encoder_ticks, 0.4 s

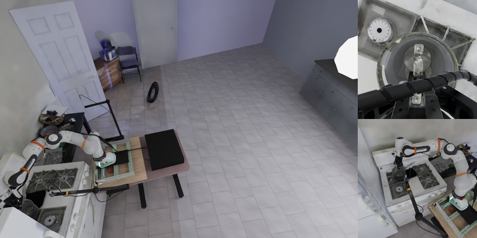R joints -10 59 76 -76 -47 104 -46, 570 463 184, -7 22 -97, 97 25 -1, 16. Camera -526 1364 1767, -19 -69 -70, -96 26 0
1929,2722,2915,1181,1510,3233,1527,16

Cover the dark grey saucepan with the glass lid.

1926,2735,2905,1167,1504,3265,1525,0
